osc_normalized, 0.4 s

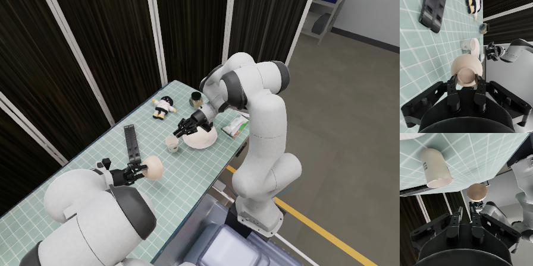R 462 -248 171, 17 97 -15, -92 21 32, 22. L 433 5 164, -15 -83 -54, -10 -53 84, 45. Camera -57 167 1049, 40 -45 -80, -75 -67 0

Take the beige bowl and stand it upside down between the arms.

[-0.037, -0.241, -0.095, -0.041, 0.274, -0.113, 0.49, -0.009, 0.030, -0.096, 0.291, -0.045, -0.009, 0.87]
